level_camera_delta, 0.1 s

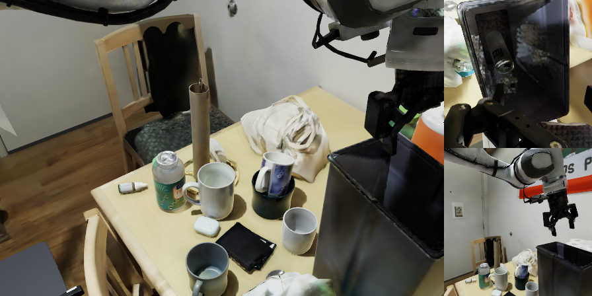R 274 349 425, 25 97 4, 93 -26 26, 84. Camera 782, 0 65 76, 100 0 0

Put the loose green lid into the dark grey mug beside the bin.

R484480516499496501501
